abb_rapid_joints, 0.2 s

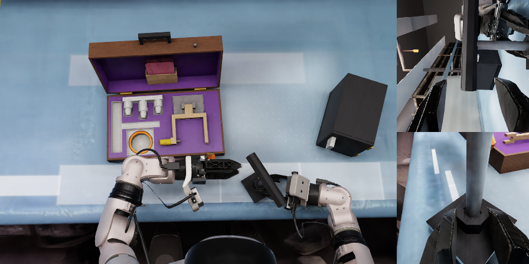R joints -9 -44 22 27 31 -29 69, 217 -122 24, 23 93 -30, 97 -24 1, 28. L joints -36 25 -21 28 72 -74 15, 242 -48 109, 3 -100 0, -6 -1 -100, 49. Camera 98 33 940, 27 0 -96, 0 -100 0
T_ROB_R: MoveAbsJ [-9.3,-43.8,21.9,27.1,31.2,-28.9,68.9], vmax, fine, tool0;
T_ROB_R: g_MoveTo 27.9;
T_ROB_L: MoveAbsJ [-36.1,24.5,-21.3,27.9,71.7,-74.3,15.0], vmax, fine, tool0;
T_ROB_L: g_MoveTo 49.2;

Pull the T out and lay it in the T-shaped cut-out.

T_ROB_R: g_MoveTo 0.0;
T_ROB_L: MoveAbsJ [-38.1,23.1,-23.1,26.6,76.0,-73.7,17.3], vmax, fine, tool0;
T_ROB_L: g_MoveTo 49.3;
